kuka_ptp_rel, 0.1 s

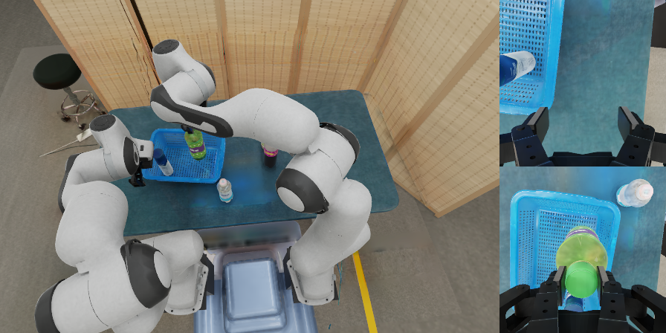R joints 25 9 20 -96 -2 104 90, 435 172 373, -1 2 -100, -100 0 1, 28. L joints 12 -36 9 -160 7 124 58, 318 372 244, 2 3 -100, -100 -3 -2, 64. Camera -174 -16 1162, 48 -2 -88, -6 -100 -2

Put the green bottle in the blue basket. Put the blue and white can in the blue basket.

R: PTP_REL {A1 -0.02, A2 0.44, A3 -0.01, A4 -1.58, A5 -0.15, A6 1.88, A7 0.13}
R: GRIP(0.0)
L: PTP_REL {A1 0.15, A2 -0.46, A3 0.02, A4 -0.32, A5 0.15, A6 -0.14, A7 0.03}
L: GRIP(63.9)
